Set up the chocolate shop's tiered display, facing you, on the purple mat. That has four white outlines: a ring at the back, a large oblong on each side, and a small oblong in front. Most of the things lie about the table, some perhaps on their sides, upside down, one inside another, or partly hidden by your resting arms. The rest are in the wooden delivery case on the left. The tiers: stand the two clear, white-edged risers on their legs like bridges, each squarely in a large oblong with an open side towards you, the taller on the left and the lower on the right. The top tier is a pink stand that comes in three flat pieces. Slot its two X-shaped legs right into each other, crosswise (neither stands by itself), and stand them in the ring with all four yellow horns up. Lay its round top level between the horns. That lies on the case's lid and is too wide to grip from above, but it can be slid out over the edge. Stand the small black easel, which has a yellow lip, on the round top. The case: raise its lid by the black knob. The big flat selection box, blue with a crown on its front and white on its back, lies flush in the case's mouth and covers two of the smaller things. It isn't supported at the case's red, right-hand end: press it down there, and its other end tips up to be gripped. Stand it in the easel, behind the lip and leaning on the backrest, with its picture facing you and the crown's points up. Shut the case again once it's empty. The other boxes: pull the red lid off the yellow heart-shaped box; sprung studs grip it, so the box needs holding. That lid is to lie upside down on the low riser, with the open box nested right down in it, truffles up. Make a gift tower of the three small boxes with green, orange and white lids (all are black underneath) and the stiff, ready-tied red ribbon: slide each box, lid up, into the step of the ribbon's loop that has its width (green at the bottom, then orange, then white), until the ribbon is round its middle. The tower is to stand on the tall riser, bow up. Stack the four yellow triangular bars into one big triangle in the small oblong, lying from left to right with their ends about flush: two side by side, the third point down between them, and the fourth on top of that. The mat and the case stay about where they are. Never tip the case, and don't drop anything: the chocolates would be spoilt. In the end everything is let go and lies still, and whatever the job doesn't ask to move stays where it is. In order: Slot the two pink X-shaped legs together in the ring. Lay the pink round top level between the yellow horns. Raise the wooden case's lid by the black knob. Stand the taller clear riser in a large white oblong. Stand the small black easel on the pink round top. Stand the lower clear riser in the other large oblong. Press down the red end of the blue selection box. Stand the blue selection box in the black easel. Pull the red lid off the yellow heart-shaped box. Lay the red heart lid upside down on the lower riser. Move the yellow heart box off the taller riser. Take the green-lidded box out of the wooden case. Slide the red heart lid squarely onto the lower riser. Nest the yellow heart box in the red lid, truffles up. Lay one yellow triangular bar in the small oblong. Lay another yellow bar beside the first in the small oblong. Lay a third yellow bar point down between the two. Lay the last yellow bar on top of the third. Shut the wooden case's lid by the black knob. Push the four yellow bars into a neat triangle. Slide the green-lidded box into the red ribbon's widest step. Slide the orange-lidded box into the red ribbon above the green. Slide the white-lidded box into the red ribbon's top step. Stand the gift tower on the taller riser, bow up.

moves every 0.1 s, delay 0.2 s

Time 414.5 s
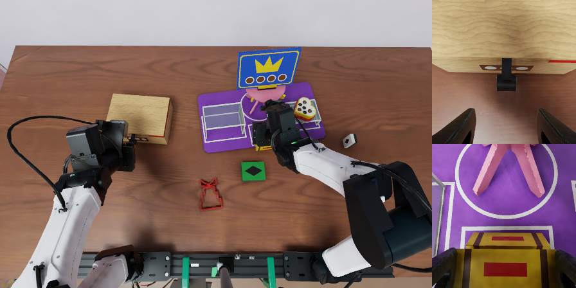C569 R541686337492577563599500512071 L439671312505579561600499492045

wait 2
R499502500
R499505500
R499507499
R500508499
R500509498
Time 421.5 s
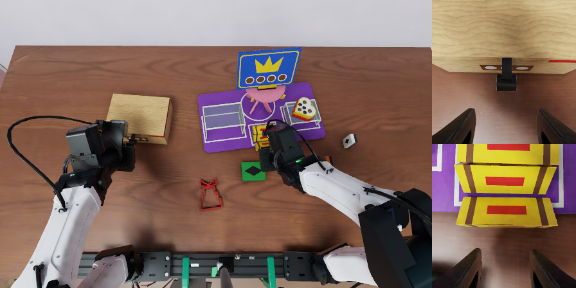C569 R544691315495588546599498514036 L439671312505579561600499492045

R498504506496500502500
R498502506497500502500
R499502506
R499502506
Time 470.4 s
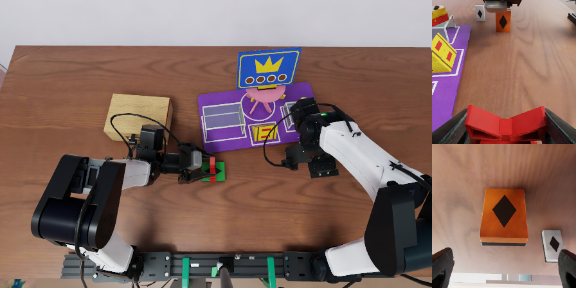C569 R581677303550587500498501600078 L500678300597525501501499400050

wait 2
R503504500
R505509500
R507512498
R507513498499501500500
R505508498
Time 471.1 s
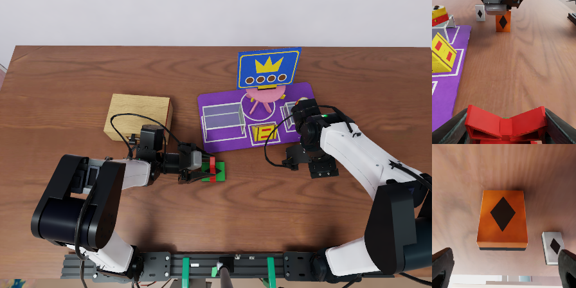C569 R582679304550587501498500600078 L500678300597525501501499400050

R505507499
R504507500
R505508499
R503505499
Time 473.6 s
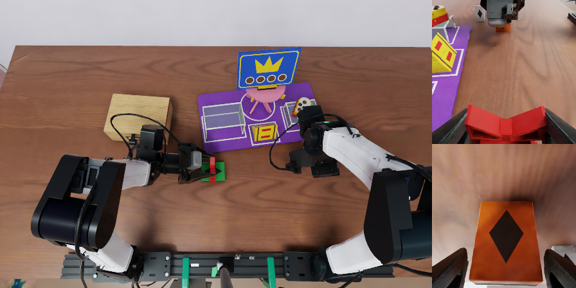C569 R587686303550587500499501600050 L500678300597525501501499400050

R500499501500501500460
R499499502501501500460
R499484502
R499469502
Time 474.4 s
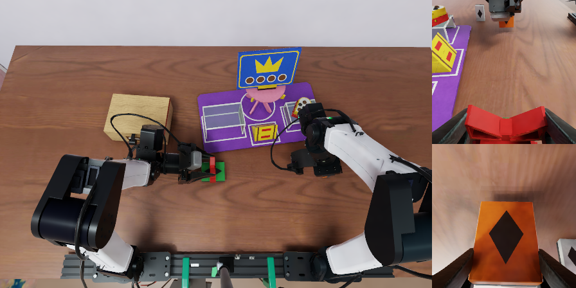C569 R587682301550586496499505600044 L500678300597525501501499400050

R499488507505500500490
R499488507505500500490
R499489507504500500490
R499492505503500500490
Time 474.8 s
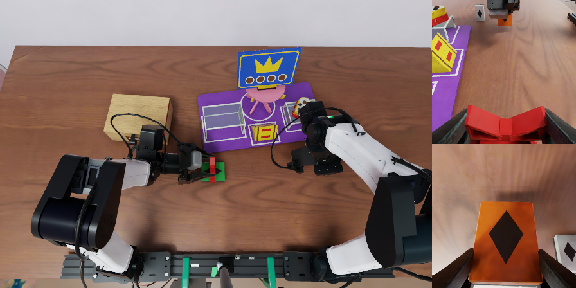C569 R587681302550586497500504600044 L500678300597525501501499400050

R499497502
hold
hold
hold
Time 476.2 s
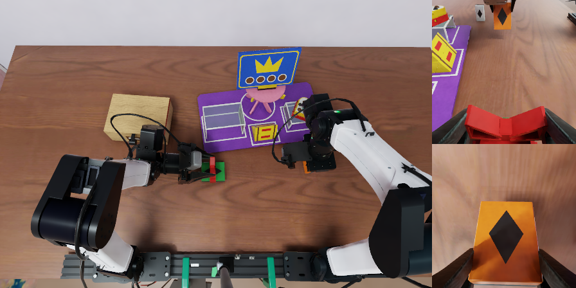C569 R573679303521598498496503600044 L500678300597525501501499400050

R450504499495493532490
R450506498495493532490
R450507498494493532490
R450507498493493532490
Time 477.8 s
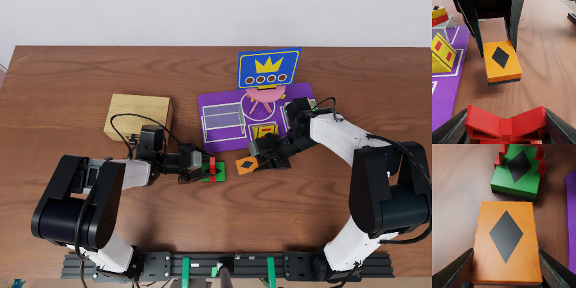C569 R528682303429568481475501597044 L500678300597525501501499400050

R479500498497498514490
R482502499498499511490
R484505498498499508490
R486507496496500507490
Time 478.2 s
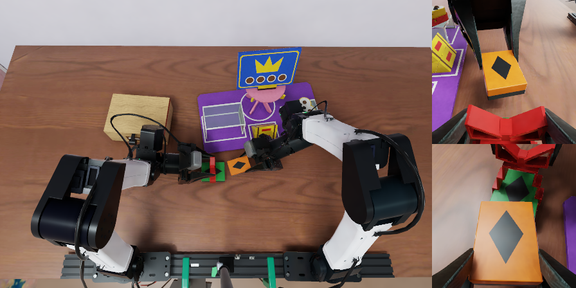C569 R523682303422559478472499596044 L500678300597525501501499400050

R487509494494500506490
R487511492493500505490
R489510491493500505490
R492508491493500505490
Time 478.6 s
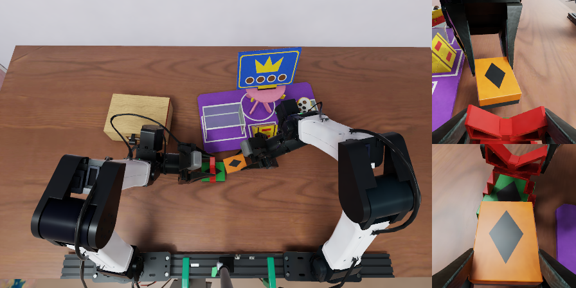C569 R520683304421558480471495596044 L500678300597525501501499400050

R494506490493501505490
R495506491493500505490
R495506490493500505490
R495506490494500505490
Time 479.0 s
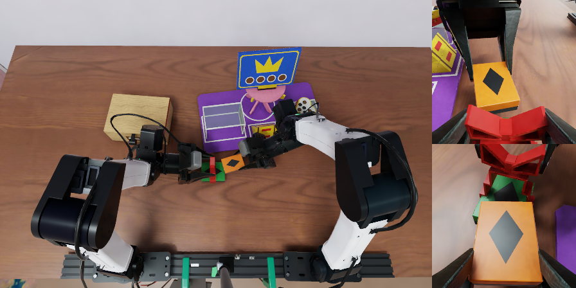C569 R519684305421558480472495596044 L500678300597525501501499400050

R496504491495500504490
R497502493496500503490
R498501497
R499501498
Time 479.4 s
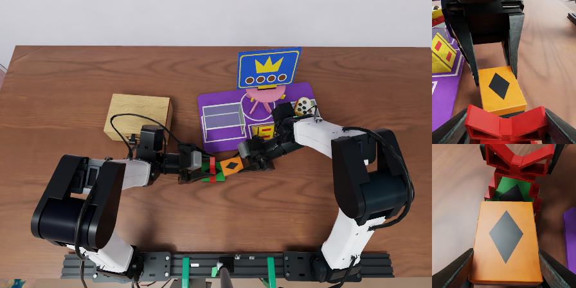C569 R518685303419554477472498596044 L500678300597525501501499400050

hold
hold
hold
hold
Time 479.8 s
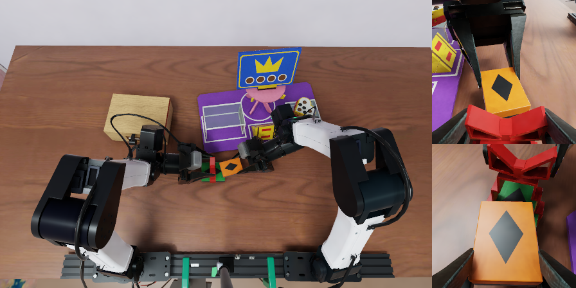C569 R517685302418552476472500596044 L500678300597525501501499400050

R500503500500500498490
R500506500
R500506500
R501505500500500497490
R501503500
R502503500
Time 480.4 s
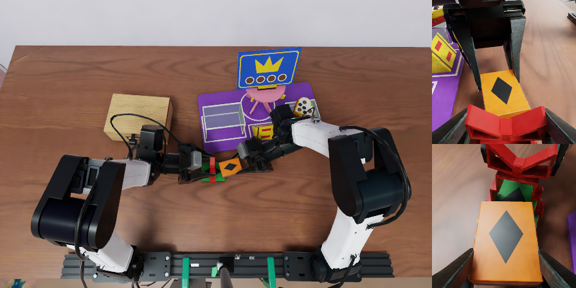C569 R517686302418553476472500596044 L500678300597525501501499400050

R500505500
R498508501
R497507500
R498505499
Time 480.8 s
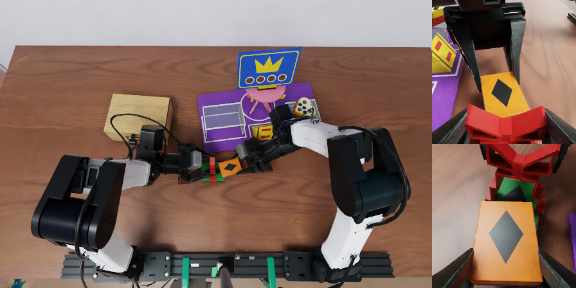C569 R516686302419553477472499596044 L500678300597525501501499400050

R499503499
R499503500
R499503500
R497502501
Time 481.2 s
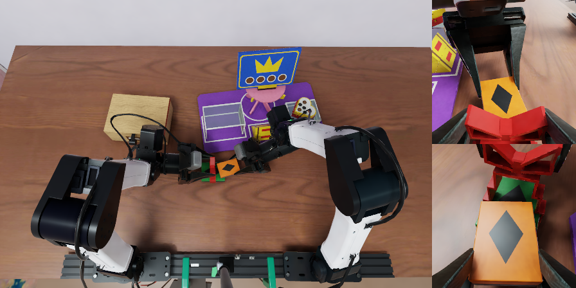C569 R515687302419554477472499596044 L500678300597525501501499400050

R495502501
R496502501
R497502503
R498501504
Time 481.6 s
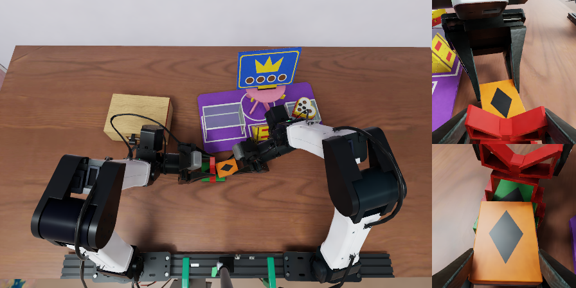C569 R514688302419554477472499596044 L500678300597525501501499400050

R499501505
R499500505
R499500505
R499500505
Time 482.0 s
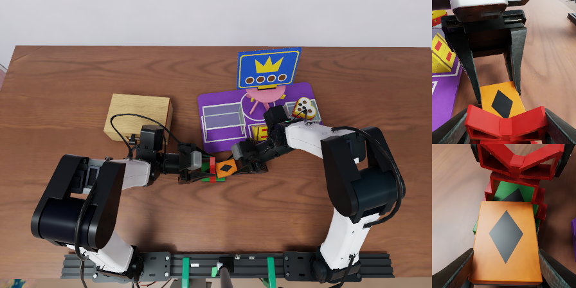C569 R513688302419554476472501596044 L500678300597525501501499400050

R499500505
R499500505
R500500505
R500500504
R501500502
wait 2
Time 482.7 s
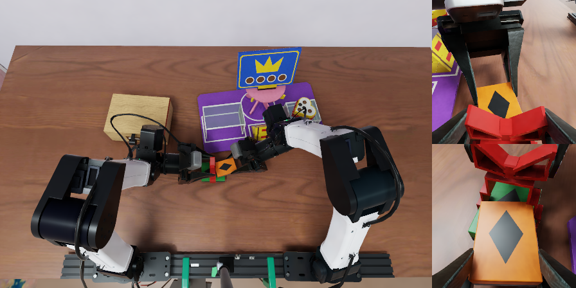C569 R513688303419554476472500596044 L500678300597525501501499400050

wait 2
R500500503500500501490
R499499505499500502490
R498499504500503502490
R496499502500505503490
R495499500500508503490
R496498498499509501490 L501501499
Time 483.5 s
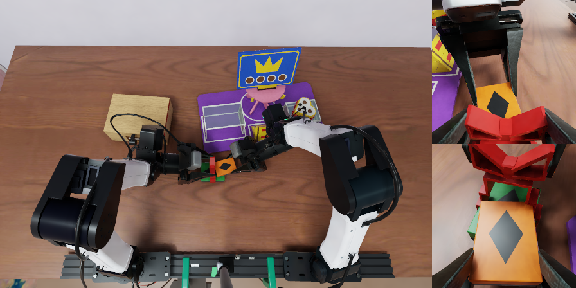C569 R513688303419553476473501596044 L500678300597525501501499400050

R496497496499511499490 L502501498
R495497496500513499490 L502501498
R495497495499515499490 L502501498
R496497495497516498490 L502502498
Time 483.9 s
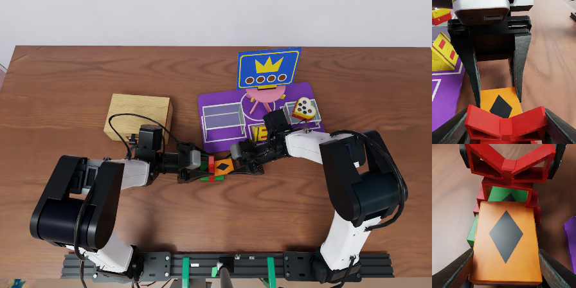C569 R511688302414549484481499598044 L499678300597526502502499400050

R493497495496513498490 L502501498
R491497495497509498490 L502501498
R495498496497506498490 L502502498
R497498497498505498490 L502502498
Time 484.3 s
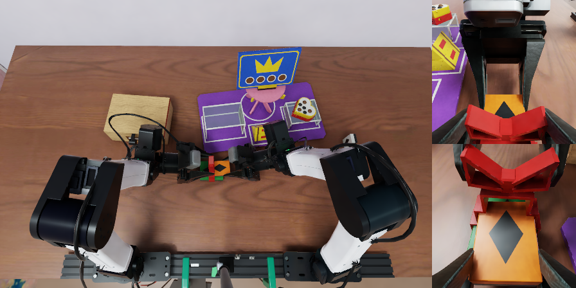C569 R508688301413549495493498600044 L499678300597526502502499400050

R496498497499503499490 L502501498
R497498497 L502501498
R496498496 L502502498
R495498496 L502501498
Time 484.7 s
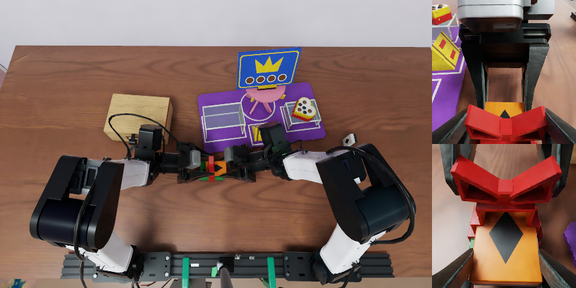C569 R506688301413549497497500600044 L499678300597526502502499400050

R496498496 L502501498
R499498496 L502501498
R501498496 L502501498
R502498496 L502501498
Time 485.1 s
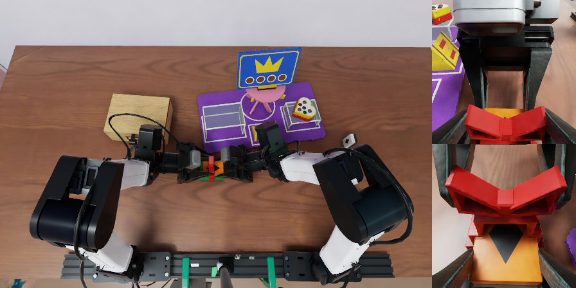C569 R504688301413550498497500600044 L499678300597526502502499400050

R502498496 L502501498
R502498496 L502501498
R502498496 L502501498
R501498497 L502501498
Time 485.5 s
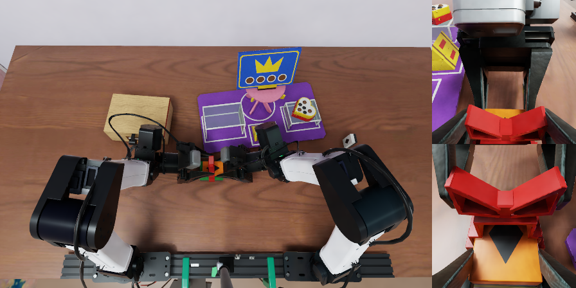C569 R504688301413550498498500600044 L499678300597526502502499400050

R500498497 L502501498
R500499498 L502501498
R500499498 L502501498
R499499498 L502501498
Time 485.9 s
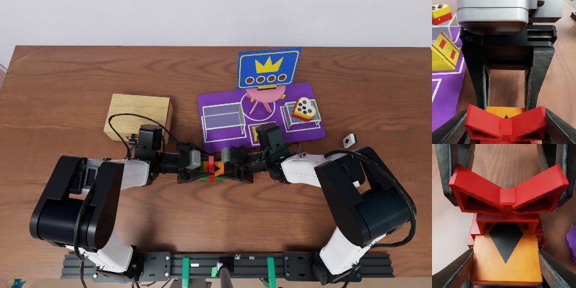C569 R504688300414551499499500600044 L499678300597526502502499400050

R499499498 L502501498
R499499498 L502502498
R499499498 L502501498
R499499498 L502502498
R499499498 L502501498
R499499498 L502501498
R497499498 L502501498
R494499498 L502501498
R494499498 L502501498
R496499498 L502501498
R497499499 L502501499
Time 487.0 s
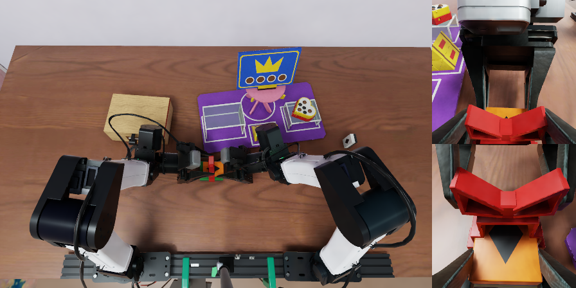C569 R504688300414550499499499600044 L499678300597526502502499400050

R497499499 L502501499
R497500499 L502501499
R497499499 L502501499
R498499499 L502501499
L502501499
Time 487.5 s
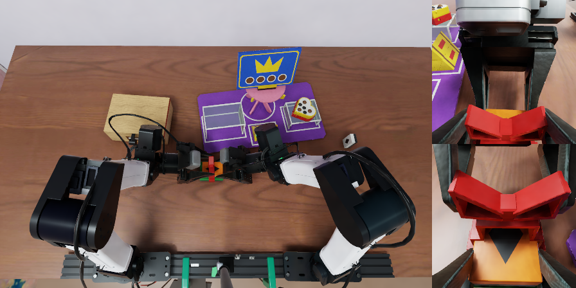C569 R503688300414550499499499600044 L499678300597525502502499400050

L502501499
L502501499
L502501499
L502501500
L502501500
R499499500500500500521 L502501500
R499500500500500500521 L502501500
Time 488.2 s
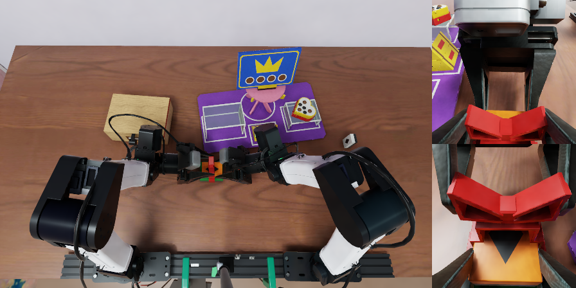C569 R503688300414550499499500600044 L499678300597525502502499400050

R499500501500500500518 L502501500
R503501505 L502501500
R503501506 L502501500
R503501506 L502501500
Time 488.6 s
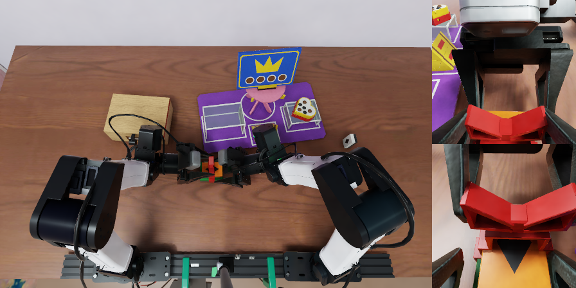C569 R502687299413549497496500600063 L499678300597525502502499400050

R501497508503502500500 L502501500
R499492511504502500500 L502501500
R503490511504501500500 L502501500
R507488510504501500500 L502501500
R511488509504501500500 L502501500
R511488507505501501500 L502501500
R515487505504500501500 L502501500
R520486502503499500500 L502501500
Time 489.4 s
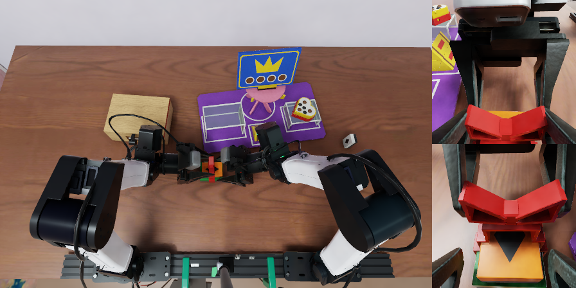C569 R504686300414550498498502600063 L499678300597525502502499400050

R525483502504499501500 L502501500
R527478504506498502500 L502501500
R520480506508498502500 L502501500
R512484508510497503500 L502501500
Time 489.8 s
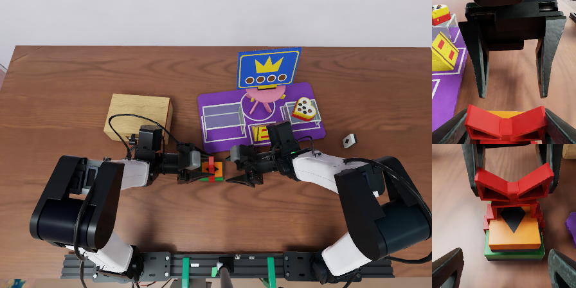C569 R512683298415552496500507600063 L499678300597525502502499400050

R519489511508497494500 L502501500
R531493513506498486500 L502501500
R527493518511498487500 L502501500
R531496522514497484500 L502501500
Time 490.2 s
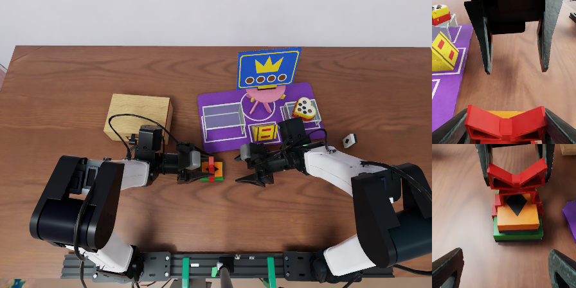C569 R518680298416554494500511599063 L499678300597525502502499400050

R537499519511497480500 L502501500
R532500518510497482500 L502501500
R535500520511496480500 L502501500
R540501518508496478500 L502501500
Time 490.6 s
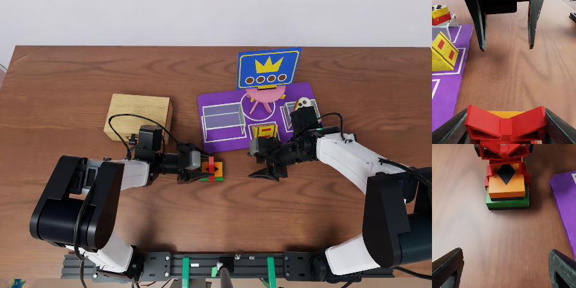C569 R528678301425566495500508600063 L499678300597525502502499400050

R535502517508497481500 L502501500
R538503517508497479500 L502501500
R543504514505498477500 L502501500
R537503514505498480500 L502501500
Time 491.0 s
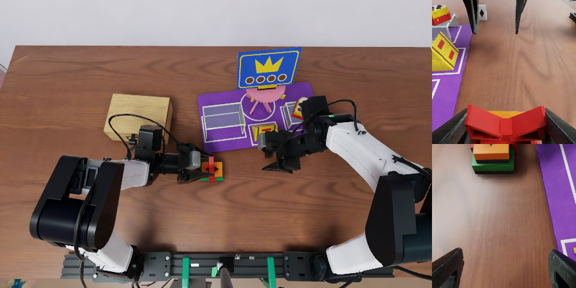C569 R537677305438579497499503600063 L499678300597525502502499400050

R540503516505498479500 L502501500
R544504514503498476500 L502501500
R539504513502498480500 L502501500
R542506513501498478500 L502501500
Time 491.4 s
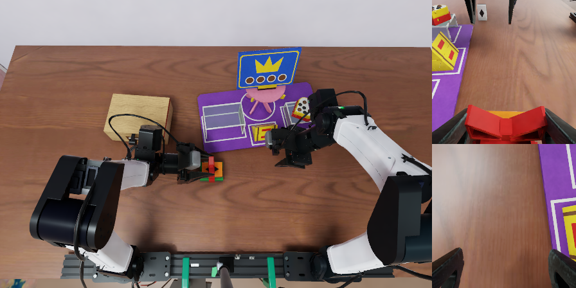C569 R547677308454589499499501600063 L499678300597525502502499400050

R546507512500498476500 L502501500
R540507510500498479500 L502501500
R543506511500498478500 L502501500
R547505512500498476500 L502501500
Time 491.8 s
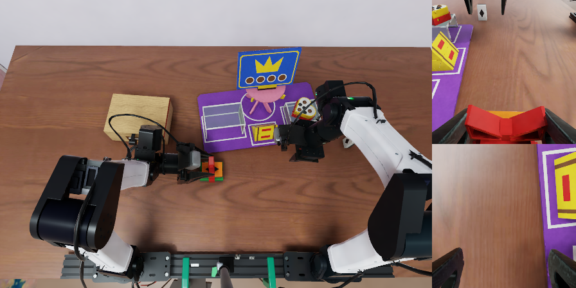C569 R558676312472596500499499600063 L499678300597525502502499400050

R541505510500499479500 L502501500
R544504510499499477500 L502501500
R547503510499499475500 L502501500
R541504510499499479500 L502501500
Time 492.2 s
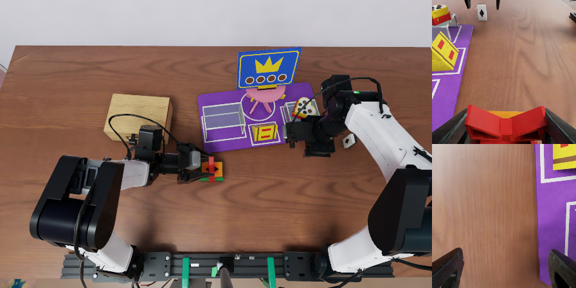C569 R568676315490599502499498600063 L499678300597525502502499400050

R545503509498499477500 L502501500
R549502512498498475500 L502501500
R542502510498498479500 L502501500
R545501509498499477500 L502501500
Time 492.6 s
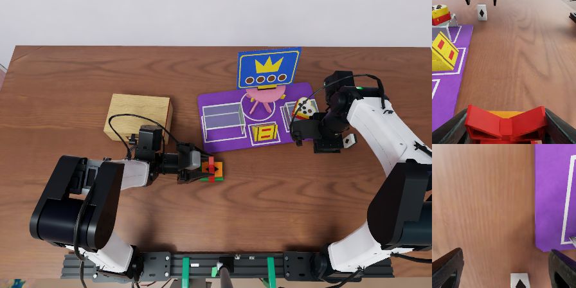C569 R578676318508600502499498600063 L499678300597525502502499400050

R547500510499499476500 L502501500
R543500510499499478500 L502501500
R541499509498499479500 L502501500
R537498509498498480500 L502501500
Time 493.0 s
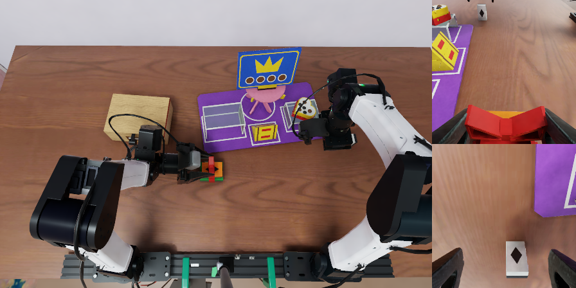C569 R589677320526596501499499600063 L499678300597525502502499400050

R535498509499498481500 L502501500
R532499507498499483500 L502501500
R529499505497499485500 L502501500
R524503504497499489500 L502501500
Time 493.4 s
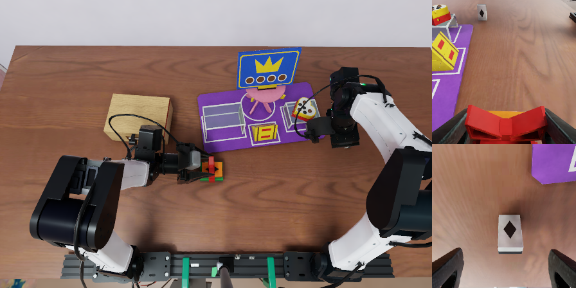C569 R597676322541591502498498600063 L499678300597525502502499400050

R520505504498499492500 L502501500
R517507502498499494500 L502501500
R515510500497499494500 L502501500
R514513498496499495500 L502501500
